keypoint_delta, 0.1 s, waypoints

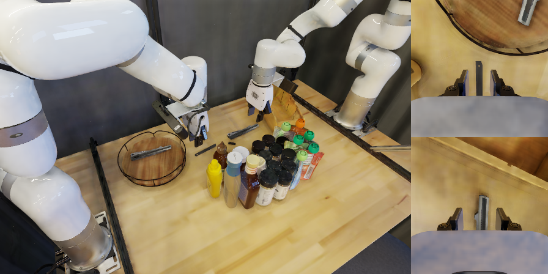R 204 629 772, -1 100 -1, 56 0 -83, 43. L -36 611 612, 0 100 0, -56 0 83, 28. Camera 690, 0 70 72, 100 0 0

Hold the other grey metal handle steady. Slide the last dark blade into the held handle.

R487544488500500505505500497 L500500500501500500501500500
